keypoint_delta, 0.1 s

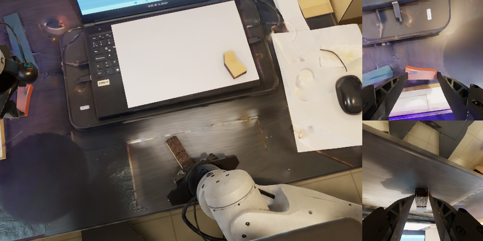R 17 800 161, -27 87 42, -85 0 -53, 37. L -341 766 304, 0 100 0, 6 0 -100, 67. Camera 817, 0 95 32, 100 0 0

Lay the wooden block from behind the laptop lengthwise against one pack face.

R500498500504499502497500497 L500500500500500509501500490
